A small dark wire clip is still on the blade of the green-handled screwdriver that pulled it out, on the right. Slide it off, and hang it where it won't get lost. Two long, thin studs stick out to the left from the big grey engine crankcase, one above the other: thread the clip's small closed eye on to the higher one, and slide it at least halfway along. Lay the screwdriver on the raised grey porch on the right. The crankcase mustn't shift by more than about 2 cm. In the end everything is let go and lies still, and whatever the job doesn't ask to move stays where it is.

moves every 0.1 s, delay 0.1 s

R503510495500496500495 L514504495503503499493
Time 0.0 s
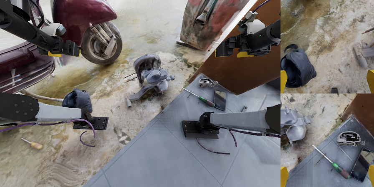C561 R601565338502588547600499498093 L409567344504589546600498496093

R506520490500492500495 L527507489505505498493
R508527486501488500500 L538508484508508497500
R506524486504485500494 L540502484512507497492
R504520489506482500494 L539500486513506497492
R502520490507481500500 L538501489513505496495
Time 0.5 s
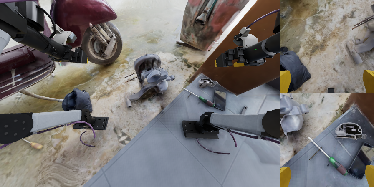C561 R605576332499591542600499504085 L421572338511587548599497484082

R502521491507481500495 L538503490512504496492
R502523490507480500495 L537503491512503495492
R502522491507480500500 L537502491513503495500
R502522491507480500494 L535501492513502495492
R501522490507480500494 L536501493513501494492
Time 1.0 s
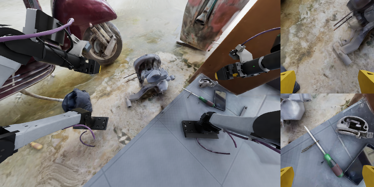C561 R608587326491590542598501518079 L437577331520582553595495471072

R501522489507480500500 L535500494513501494495
R501522489507480500495 L535500494513500493492
R501523489507480500495 L535499494513500493492
R501524489506481500500 L536498494514500492500
R501526489505481501495 L536498495514500491492
